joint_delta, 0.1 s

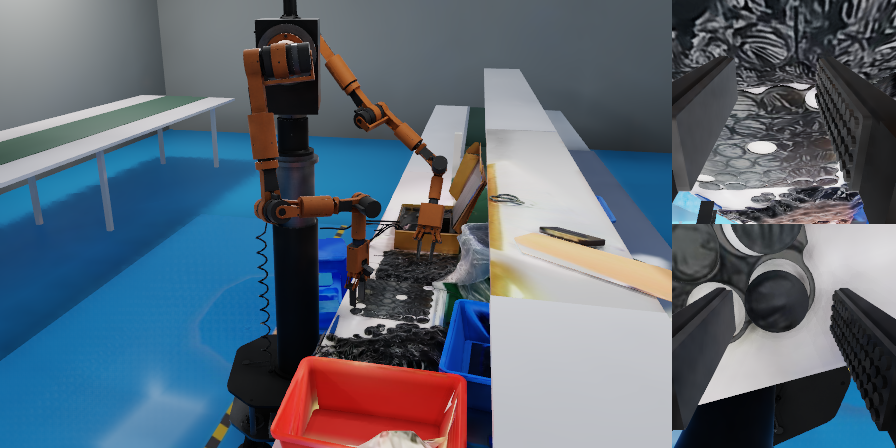R joints 96 -78 -117 -84 13 85 56, 202 -235 47, -1 -1 -100, -52 -86 1, 45. L joints -127 -108 128 -14 -50 54 -78, 451 41 76, -19 -46 -87, 92 -39 1, 37. Torso joints 192. Base. Camera 133 -1903 909, 0 94 -34, 100 0 0

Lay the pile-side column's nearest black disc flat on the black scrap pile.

R499499500507500494501501 L500500500500500500500501 B500500500
